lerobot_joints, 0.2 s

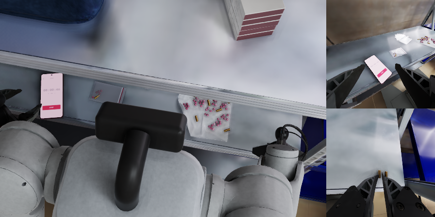R joints -121 -77 102 -106 -2 49 9, 286 -353 10, 45 -16 -88, 1 -98 18, 13. L joints 121 -84 -142 -102 6 8 -73, 254 399 139, 74 -33 -59, -41 -91 0, 82. Camera -87 -63 1232, 33 6 -94, 19 -98 0
{"right_j1.pos": -120.6, "right_j2.pos": -76.6, "right_j3.pos": 101.9, "right_j4.pos": -105.8, "right_j5.pos": -2.1, "right_j6.pos": 48.8, "right_j7.pos": 9.3, "right_grip.pos": 16, "left_j1.pos": 121.4, "left_j2.pos": -83.6, "left_j3.pos": -141.8, "left_j4.pos": -101.8, "left_j5.pos": 6.3, "left_j6.pos": 7.6, "left_j7.pos": -73.5, "left_grip.pos": 100}

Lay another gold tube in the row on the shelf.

{"right_j1.pos": -120.5, "right_j2.pos": -76.5, "right_j3.pos": 102.0, "right_j4.pos": -105.9, "right_j5.pos": -2.1, "right_j6.pos": 48.8, "right_j7.pos": 9.4, "right_grip.pos": 25, "left_j1.pos": 121.4, "left_j2.pos": -83.6, "left_j3.pos": -141.8, "left_j4.pos": -101.8, "left_j5.pos": 6.3, "left_j6.pos": 7.6, "left_j7.pos": -73.5, "left_grip.pos": 100}
